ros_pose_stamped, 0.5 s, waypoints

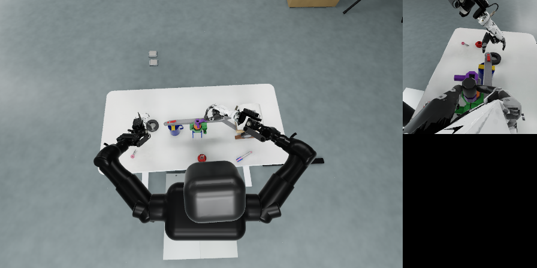R 445 -12 272, -19 85 -50, 98 22 0, 20, tips -17 121 198, -18 161 214, -29 117 165, -49 121 160, -70 124 156. L 492 329 72, 9 -31 -95, 93 38 -4, 92, tips 15 76 203, 16 194 201, 30 114 158, 51 119 153, 72 125 149. Camera 2 26 1207, 35 -1 -94, 0 -100 1
right_pose: {position: {x: 0.4451, y: -0.0121, z: 0.2720}, orientation: {x: -0.540, y: -0.675, z: -0.314, w: 0.392}}
right_gripper: {position: 0.0199}
right_thumb: {thumb_x: -0.0173, thumb_y: 0.1212, thumb_z: 0.1980}
right_index: {index_x: -0.0178, index_y: 0.1607, index_z: 0.2142}
right_middle: {middle_x: -0.0287, middle_y: 0.1172, middle_z: 0.1648}
right_ring: {ring_x: -0.0494, ring_y: 0.1211, ring_z: 0.1599}
right_little: {little_x: -0.0698, little_y: 0.1241, little_z: 0.1555}
left_pose: {position: {x: 0.4921, y: 0.3290, z: 0.0715}, orientation: {x: 0.549, y: 0.820, z: -0.107, w: 0.125}}
left_gripper: {position: 0.0917}
left_thumb: {thumb_x: 0.0147, thumb_y: 0.0758, thumb_z: 0.2028}
left_index: {index_x: 0.0156, index_y: 0.1937, index_z: 0.2007}
left_middle: {middle_x: 0.0302, middle_y: 0.1143, middle_z: 0.1576}
left_ring: {ring_x: 0.0510, ring_y: 0.1193, ring_z: 0.1530}
left_little: {little_x: 0.0717, little_y: 0.1246, little_z: 0.1488}

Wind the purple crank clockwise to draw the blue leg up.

right_pose: {position: {x: 0.4450, y: -0.0119, z: 0.2721}, orientation: {x: -0.540, y: -0.675, z: -0.314, w: 0.392}}
right_gripper: {position: 0.0000}
right_thumb: {thumb_x: -0.0173, thumb_y: 0.1211, thumb_z: 0.1981}
right_index: {index_x: -0.0178, index_y: 0.1608, index_z: 0.2142}
left_pose: {position: {x: 0.4999, y: 0.3344, z: 0.0619}, orientation: {x: 0.570, y: 0.810, z: -0.082, w: 0.111}}
left_gripper: {position: 0.0956}
left_index: {index_x: 0.0159, index_y: 0.1929, index_z: 0.2012}
left_middle: {middle_x: 0.0301, middle_y: 0.1143, middle_z: 0.1574}
